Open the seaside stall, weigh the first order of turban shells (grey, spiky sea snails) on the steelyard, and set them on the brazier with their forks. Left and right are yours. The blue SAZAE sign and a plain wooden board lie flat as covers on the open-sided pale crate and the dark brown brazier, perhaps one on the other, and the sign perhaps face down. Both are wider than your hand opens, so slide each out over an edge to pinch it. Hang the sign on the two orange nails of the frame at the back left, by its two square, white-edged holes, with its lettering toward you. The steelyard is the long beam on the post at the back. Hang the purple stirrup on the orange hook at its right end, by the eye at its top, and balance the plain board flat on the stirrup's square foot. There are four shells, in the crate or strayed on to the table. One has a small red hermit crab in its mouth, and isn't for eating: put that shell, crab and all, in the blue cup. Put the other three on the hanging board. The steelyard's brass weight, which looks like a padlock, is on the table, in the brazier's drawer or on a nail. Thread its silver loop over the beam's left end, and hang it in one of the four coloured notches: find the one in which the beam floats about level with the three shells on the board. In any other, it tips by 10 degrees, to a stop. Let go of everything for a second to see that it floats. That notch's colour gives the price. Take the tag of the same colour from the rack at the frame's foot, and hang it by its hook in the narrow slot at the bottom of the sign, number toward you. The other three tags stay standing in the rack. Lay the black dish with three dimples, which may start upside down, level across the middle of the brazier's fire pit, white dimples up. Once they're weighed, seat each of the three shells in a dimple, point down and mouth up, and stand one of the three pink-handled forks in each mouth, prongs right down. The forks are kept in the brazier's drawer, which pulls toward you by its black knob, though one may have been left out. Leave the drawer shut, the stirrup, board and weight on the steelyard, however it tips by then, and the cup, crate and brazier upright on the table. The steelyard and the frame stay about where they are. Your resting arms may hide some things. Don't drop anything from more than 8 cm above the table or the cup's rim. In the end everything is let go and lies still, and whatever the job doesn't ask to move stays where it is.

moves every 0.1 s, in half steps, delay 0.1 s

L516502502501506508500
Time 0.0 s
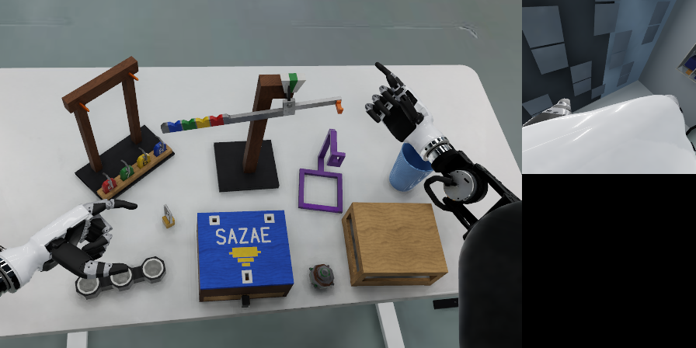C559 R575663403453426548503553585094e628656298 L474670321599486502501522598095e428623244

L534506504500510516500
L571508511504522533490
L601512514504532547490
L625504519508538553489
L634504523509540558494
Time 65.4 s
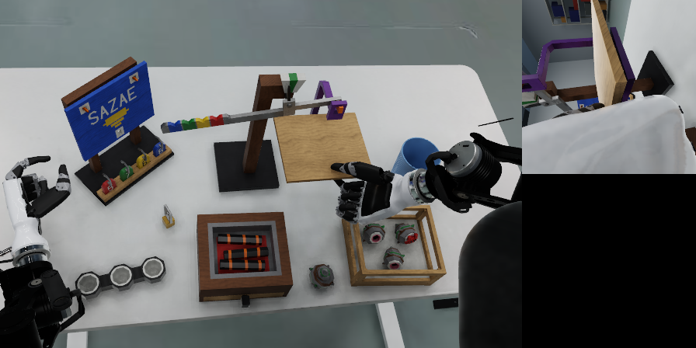C559 R554681362439515578506599486006e632608308 L436689363542473586412510546025e441654255

hold
R506504503499500494499
R511508507497502488499
R507506505499500492499
hold
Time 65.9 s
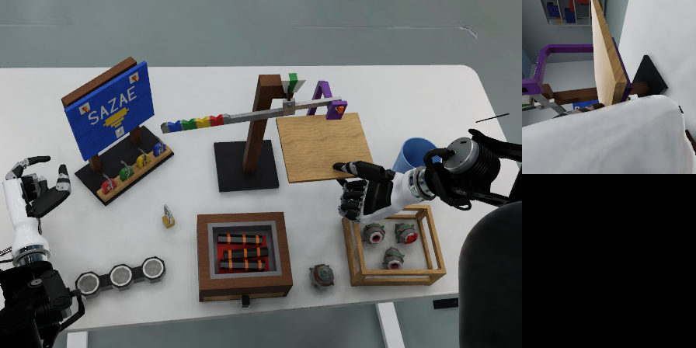C559 R555682363441519578511598485006e631608308 L436689363542473586412510546025e441654255

hold
hold
hold
hold
hold
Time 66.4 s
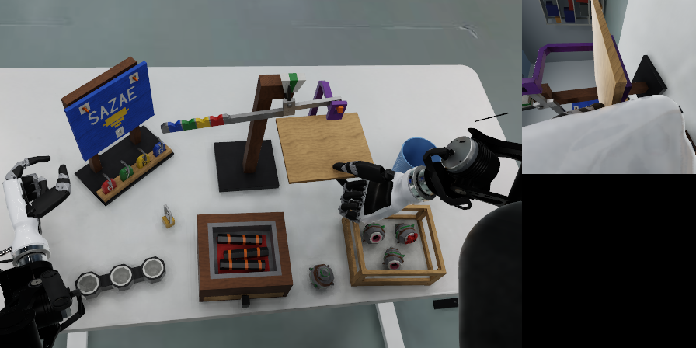C559 R555682363440519578512598485006e631607308 L436689363542473586412510546025e441654255

hold
hold
hold
hold
hold
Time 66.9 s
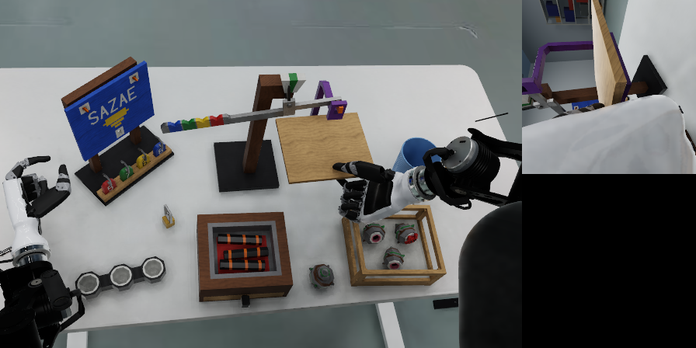C559 R555682363440519578512598485006e631607308 L436689363542473586412510546025e441654255

hold
hold
hold
hold
hold
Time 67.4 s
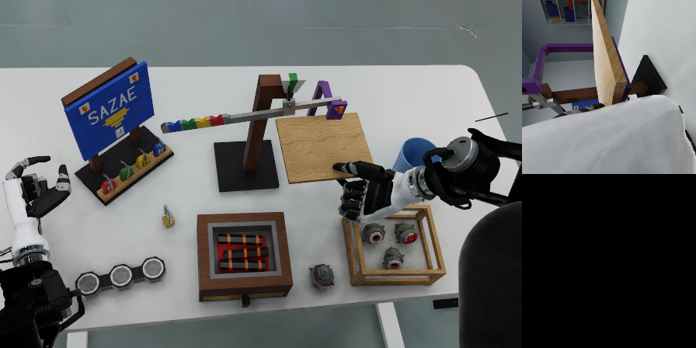C559 R555683363440519578512598485006e631607308 L436689363542473586412510546025e441654255

hold
hold
hold
hold
hold
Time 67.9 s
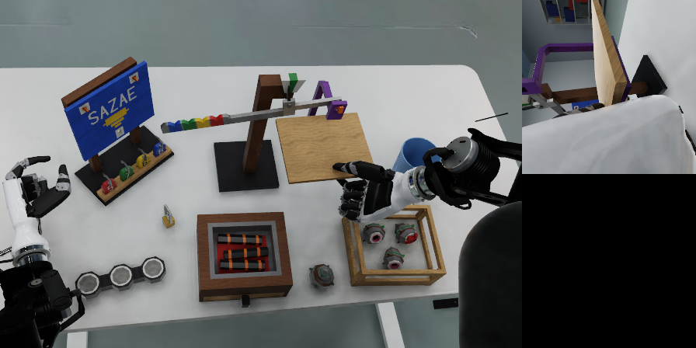C559 R555683363440519578512598485006e631607308 L436689363542473586412510546025e441654255

hold
hold
hold
hold
hold
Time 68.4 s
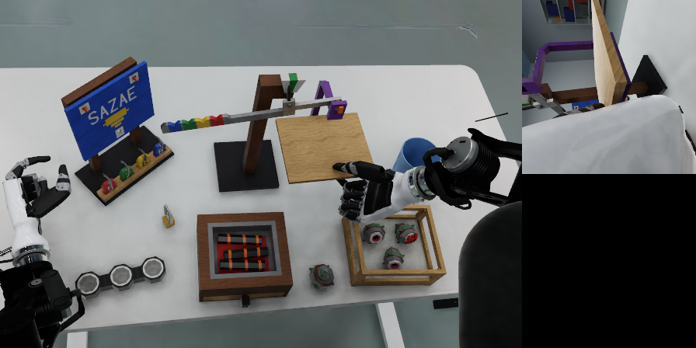C559 R555683363440519578512598485006e631607308 L436689363542473586412510546025e441654255

hold
hold
hold
hold
hold
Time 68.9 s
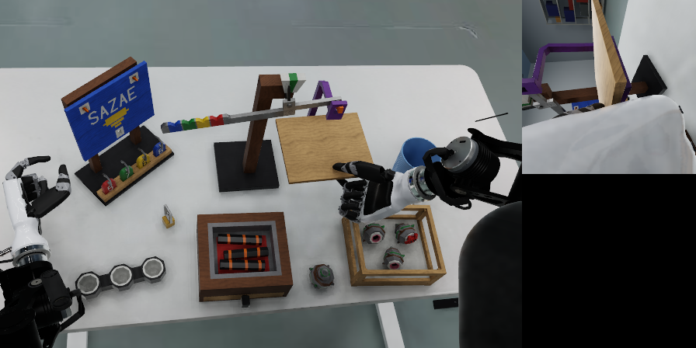C559 R555683363440519578512598485006e631608308 L436689363542473586412510546025e441654255

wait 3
R494502497498502504499
R491506495497502510499
R492508497497502508499
R498510498
R498508500e490492503
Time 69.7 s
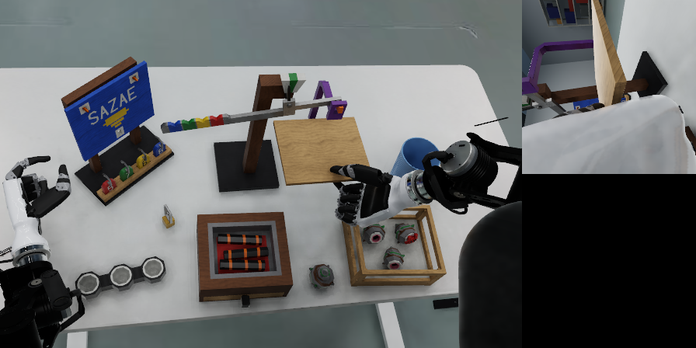C559 R554684363440518578508598484006e631609309 L436689363542473586412510546025e441654255

R496508500e487490504
R500504502
hold
R498500498500500500527
R498500498500500500527
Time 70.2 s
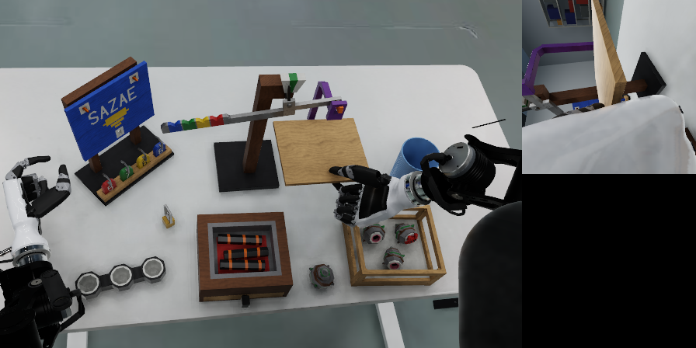C559 R554685363440517578507598484008e630608309 L436689363542473586412510546025e441654255

R498500498500500500516
hold
hold
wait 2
R506500485
R514498469
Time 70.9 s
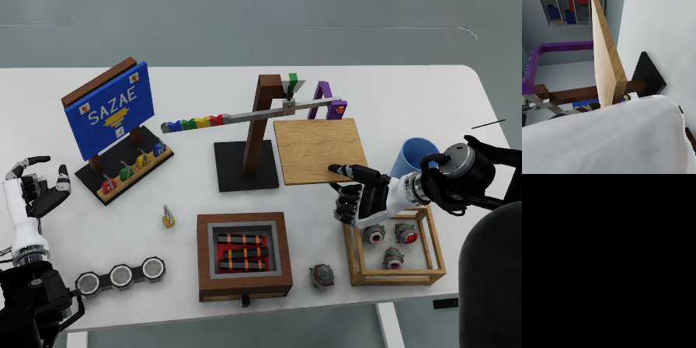C559 R554685362440517578507598484022e631608309 L436689363542473586412510546025e441654255

R523494457
R526492449
R521494460
R515496476
R509496493e502488496
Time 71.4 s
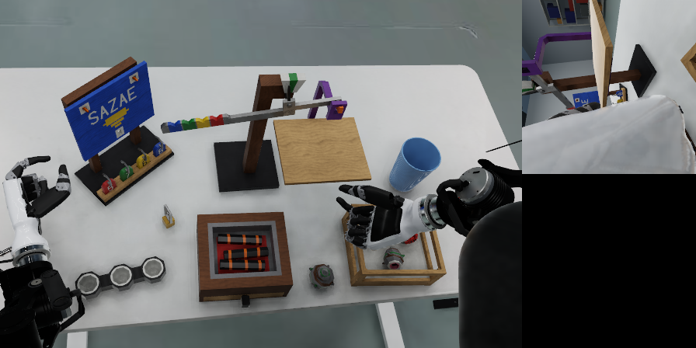C559 R558684352440517578507598484022e637606305 L436689363542473586412510546025e441654255

R504500499e496490500
hold
hold
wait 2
L510500497491504505500
L521502493484508512500
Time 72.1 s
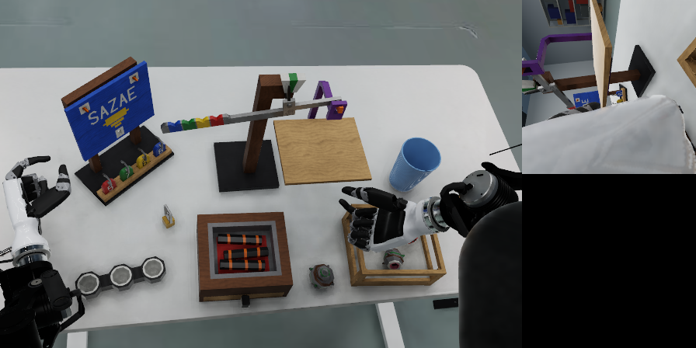C559 R559684351440517578507598484022e637604305 L437690363544475587412510547025e439651255

L540498483469516524500
L555498477455520535500
L565484478450526542506e455402505
L569478480448528544506e467402520
L571480480448528544507
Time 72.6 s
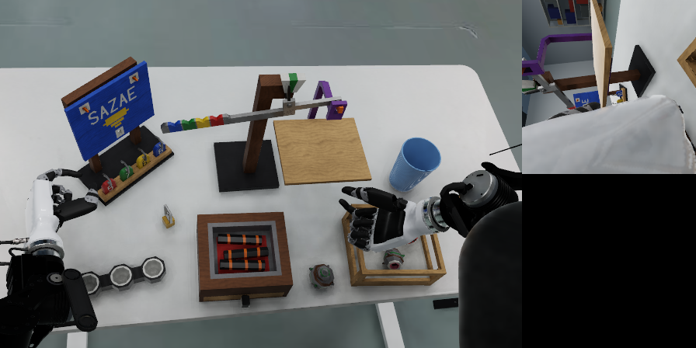C559 R559684351440517578507598484022e637604305 L451694357559520578419508559027e433637255

L574476487450530544505
L585480500454534545507
L594494505456538543506
L605514515461540540508
L610508536467546540506e622390674
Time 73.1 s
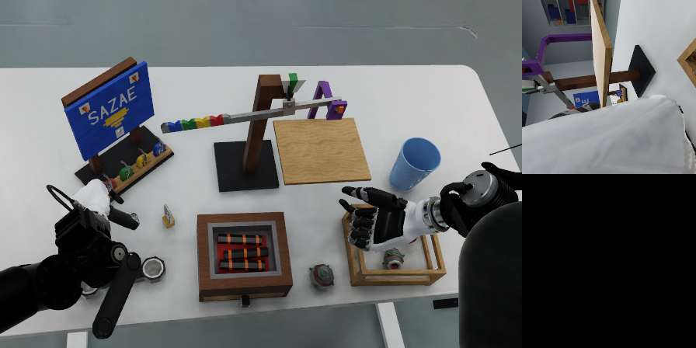C559 R559684351440517578507598484022e637604305 L471703347557575534435516574035e437619274

L593496546478540536506e620414642
L577484548488534529500e603440597
L550480536501520512500
L521494511502508502500
hold
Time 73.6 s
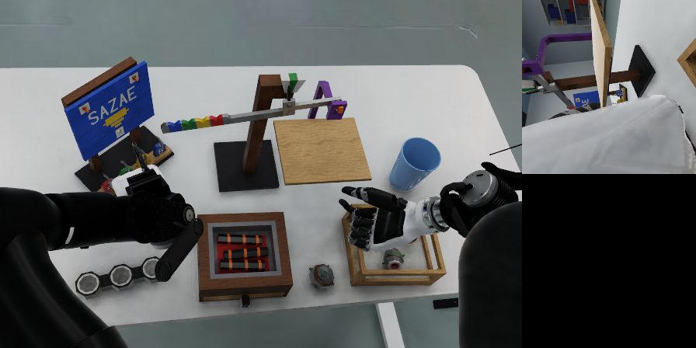C559 R559684351440517578507598484022e637604305 L484704352547587513448515584038e453607294

hold
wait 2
L502504500
L502508500
L500514500
L498516498e522490515
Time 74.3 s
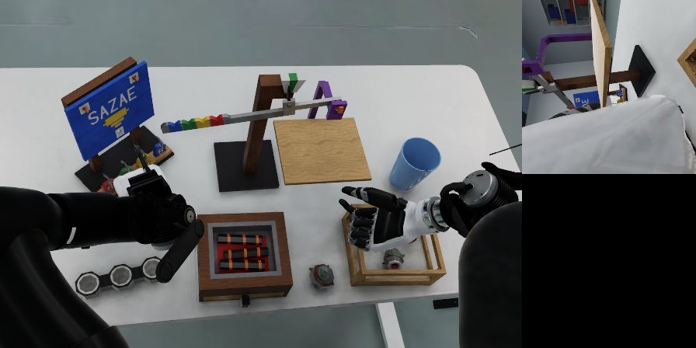C559 R559684351440517578507598484022e637604305 L484705352547587514449514585038e453607295

L498512498e528484518
L509498509
L507502509
L500512500
L500516498e521498513
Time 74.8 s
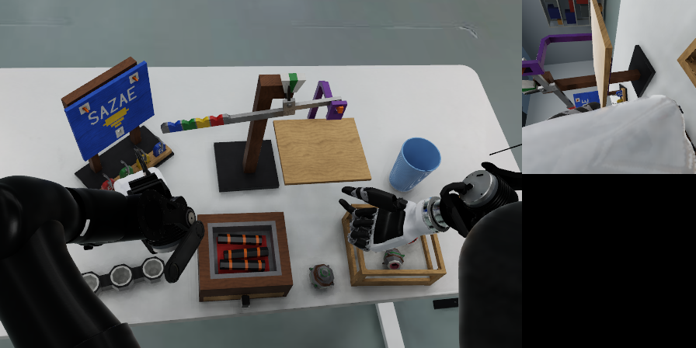C559 R559684351440517578507598484022e637604305 L484708352547587514449514585038e457606297

L500516498e524496515
L507508507
L505508505
L498514498
L498512498
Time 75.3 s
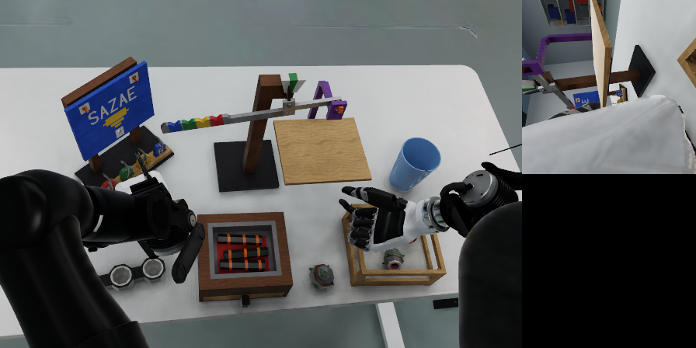C559 R559684351440517578507598484022e637604305 L484711352547587514449514585038e460606299

L498506498e511498505
Le511494505
L506496503
L504498502
hold
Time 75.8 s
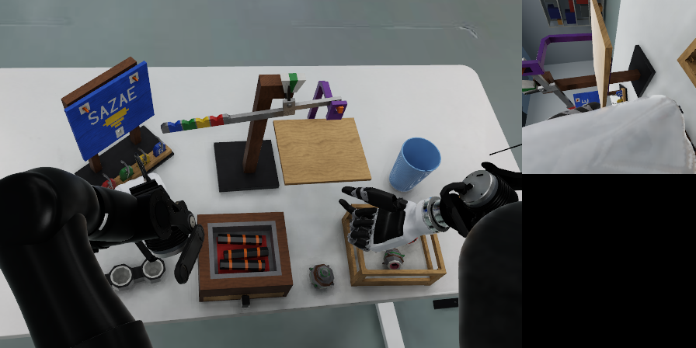C559 R559684351440517578507598484022e637604305 L484711352547587514449514585038e461607300

hold
hold
L500500500500498500460
L500500500500498500460
L500500500500500500483
L500502500500500500482
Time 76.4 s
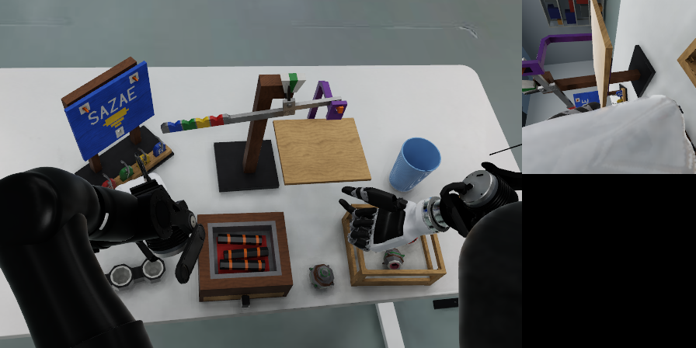C559 R559684351440517578507598484022e637604305 L484711352547587514449514585023e461606300

L500500500500500500482
hold
L500484498
L500470498
L498448504
L497436506
L497446506e509448489
L497462506e517458494
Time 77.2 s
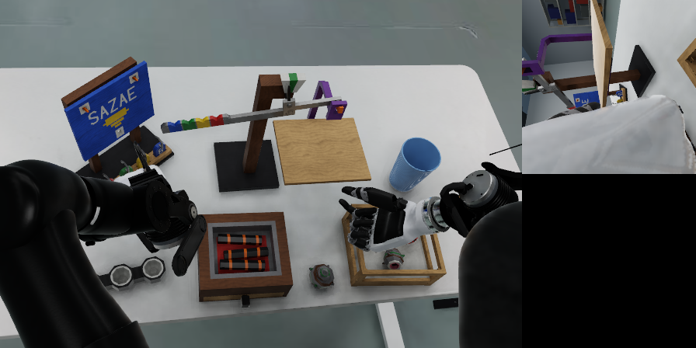C559 R559684351440517578507598484023e637604305 L484703351547587513448515584023e461600298

L507476509
L507488507
hold
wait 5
L494484499502502498490
L486470500504506497490
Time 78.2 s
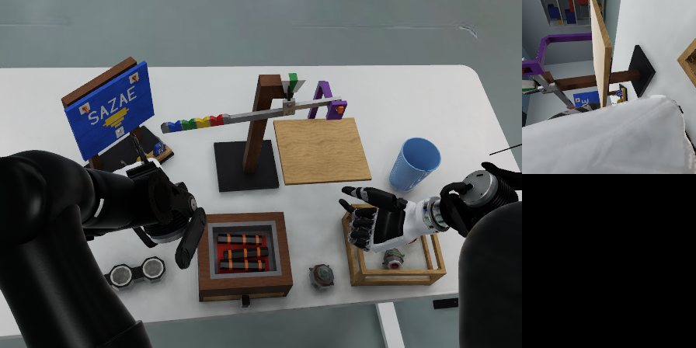C559 R559684351440517578507598484023e637604305 L484699352547587513449515585023e461594296

L468430502511512489490
L455400503518516484490
L445374507523514481490
L445366507523516479490
L459386525518522488490
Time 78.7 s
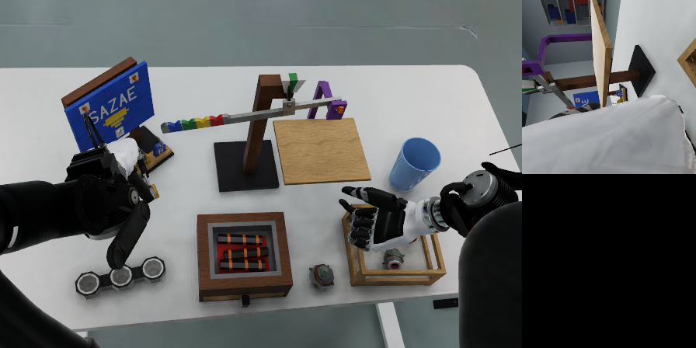C559 R559684351440517578507598484023e637604305 L475676350560579513466510594023e450585282

L471408543511528495490
L501458571496538514490
L521500591486544529490
L535524573485538526490
L524528547488524519490
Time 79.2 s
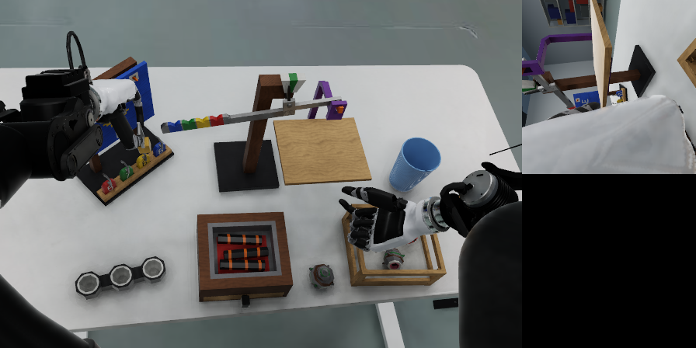C559 R559684351440517578507598484023e637604305 L475666366553585492496511599023e453583282

L511518522493512509490
L507508509498504504490
hold
hold
hold
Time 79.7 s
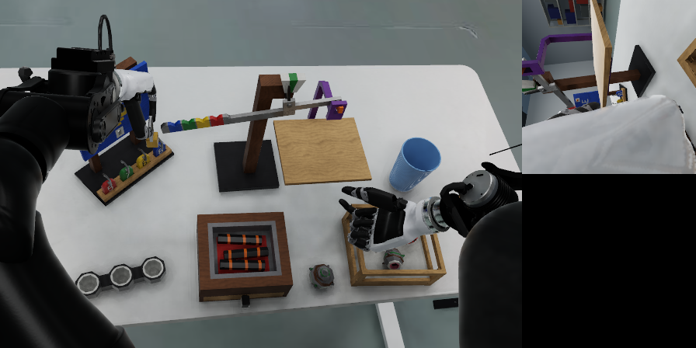C559 R559684351440517578507598484023e637604305 L477668368549586487501514599023e459585290

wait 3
L508498501
L518498504
L526496503
L528494503
L526494503
L526494503
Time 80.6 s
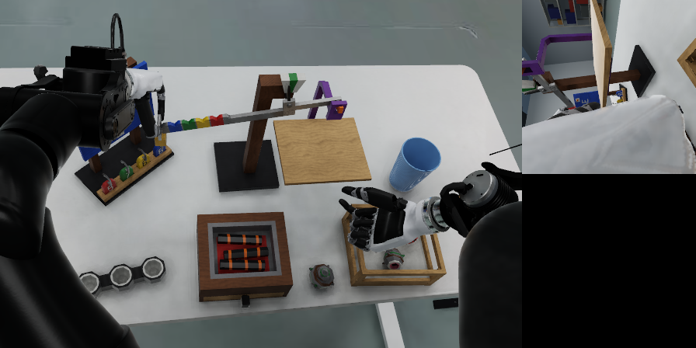C559 R559684351440517578507598484023e637604305 L481668369549586487500515599023e460585290

L516496502
L508496501
hold
hold
L524494503
L548490506502502500490
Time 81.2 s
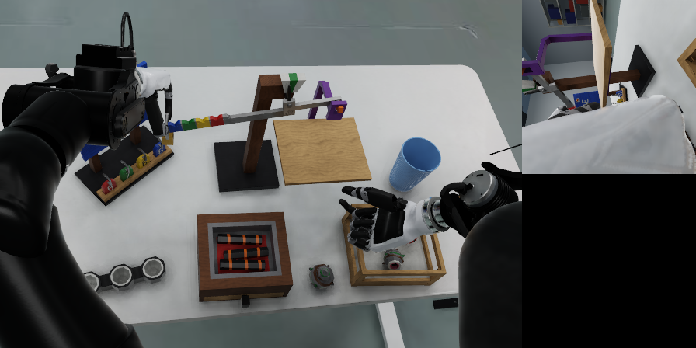C559 R559684351440517578507598484023e637604305 L484667370549586487500515599023e462584291

L562488506
L558488505
L546496506500504500490
L534506504
L516508502
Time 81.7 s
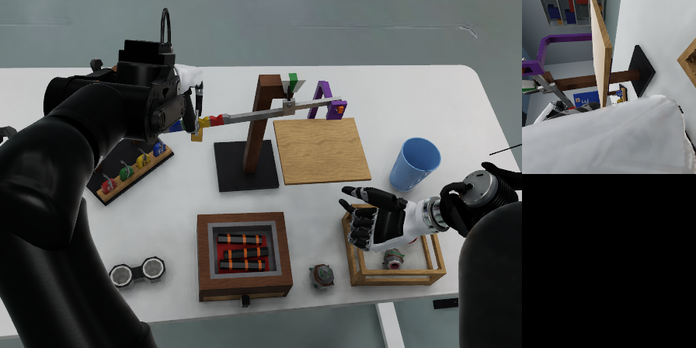C559 R559684351440517578507598484023e637604305 L497666371548586486502514599023e467583293

L504506500
hold
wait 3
L500504502500500502490
L500510502500502504490
L500508502
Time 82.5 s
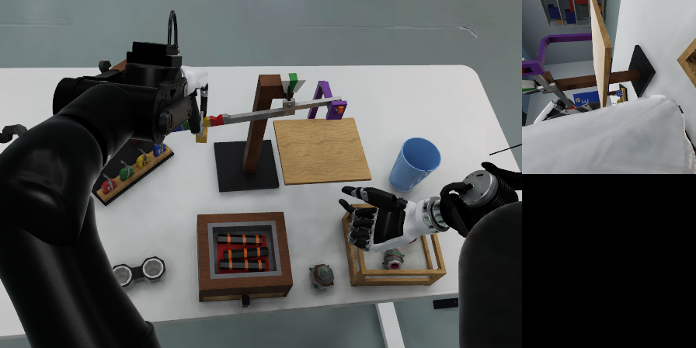C559 R559684351440517578507598484023e637604305 L497667371547587486503514599023e468584294

L500504500
L498502500500500500524
L498502500500500500524
L498502498500500500519
L498502498500500502505
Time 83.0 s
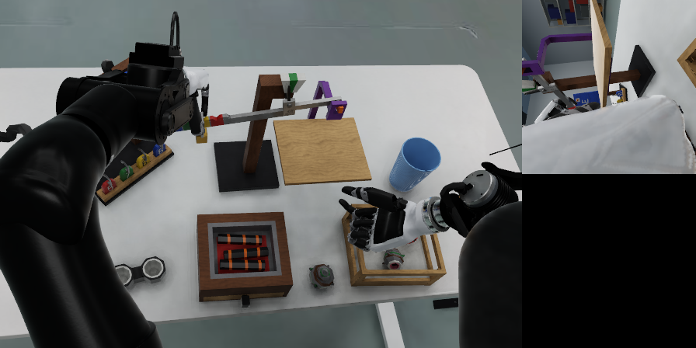C559 R559684351440517578507598484023e637604305 L498668372547587486503514599036e468584294

hold
hold
hold
L500482500
L500466500
L500446502
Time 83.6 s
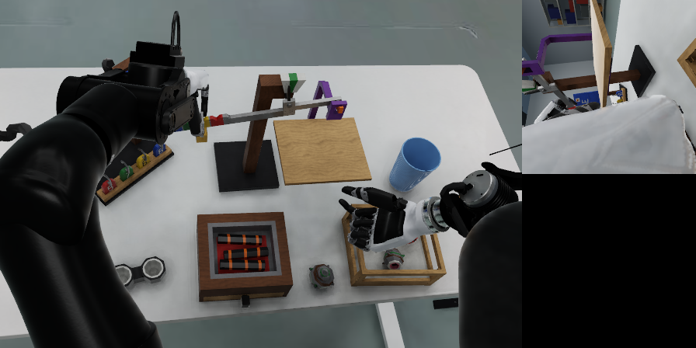C559 R559684351440517578507598484023e637604305 L497666371546588485503515599036e468583294

L500436504
L499446506
L500464504
L500482502
L500492502
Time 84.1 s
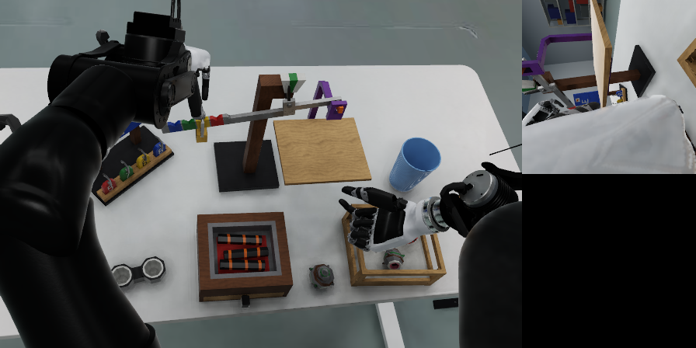C559 R559684351440517578507598484023e637604305 L497656371546588485503515599036e469579291

hold
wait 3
R504496500507494495500
R506494499515486490500
R514486498531472480505
R523480497544462469505
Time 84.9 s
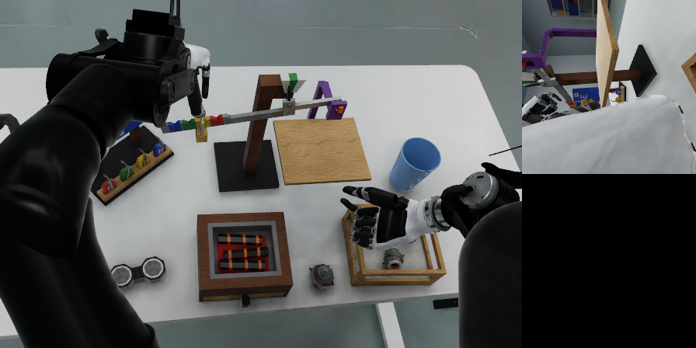C559 R560683351435514575514599493023e637603304 L497655371546588486503514599036e469579291

R526474499551456466507
R527474497555452464506
R527476495555450464507
R525480491553450464505
R522486489551448464506
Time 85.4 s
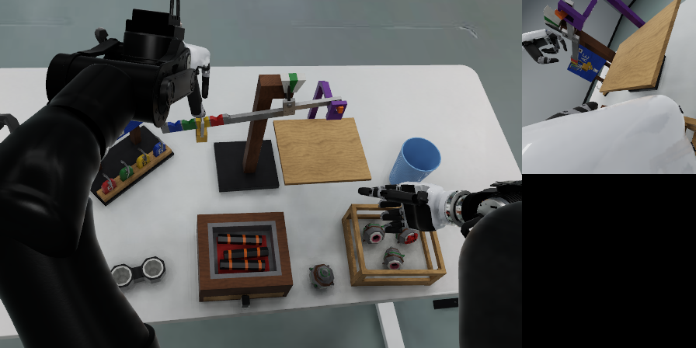C559 R567678349410510542534576555030e637594300 L497655371546587486503514599036e469579291

R520490486549448464505
R516496486547446465506
R510500483545442465505
R509508479543440463507
R509510477543440463506
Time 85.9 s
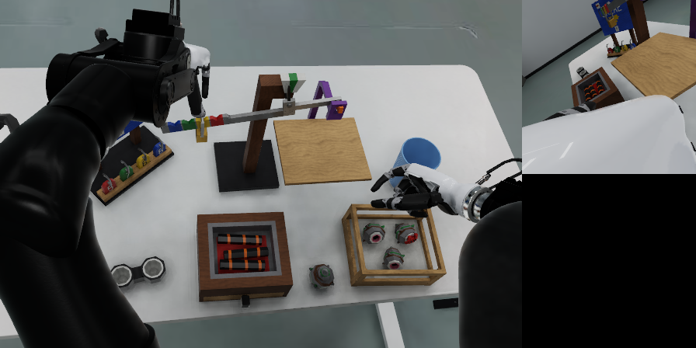C559 R572678346405532501512534593036e633588299 L497655371546587486503514599036e469579291

R511518477541438463506
R513524477539438462505
R520532482537438462506
R526536483533436462505
R534546484531434461506e476512517
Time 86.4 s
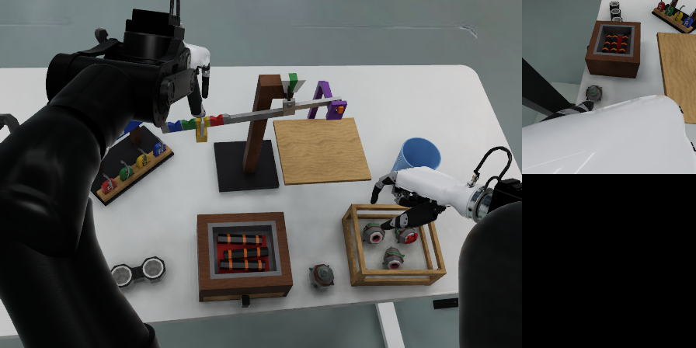C559 R576684341428563471467505594041e625585302 L497655371546587486503514599036e469579291

R536552484531434459506e482518518
R544560487529436461507
R546564487527434459505
R546566486523436459506
R542560489522442464505
